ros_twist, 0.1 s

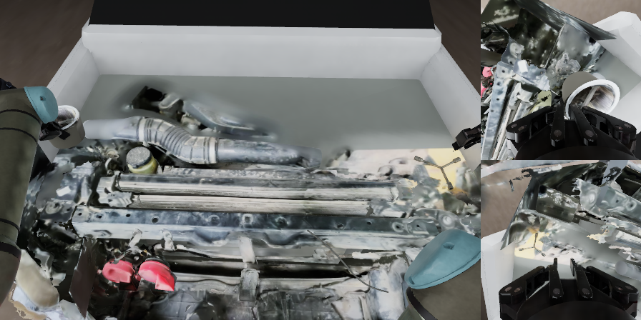R 740 -611 289, 29 14 -95, -31 95 4, 31. L 727 521 306, 32 -29 -90, 86 48 15, 10. Camera 79 -9 953, 66 2 -75, 4 -100 0

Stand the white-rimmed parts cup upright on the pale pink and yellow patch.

right_twist: {linear: {x: -0.044, y: 0.241, z: 0.077}, angular: {x: 0.07, y: 0.01, z: 0.43}}
right_gripper: {position: 0.032}
left_twist: {linear: {x: -0.069, y: -0.219, z: 0.061}, angular: {x: 0.00, y: 0.01, z: -0.19}}
left_gripper: {position: 0.000}
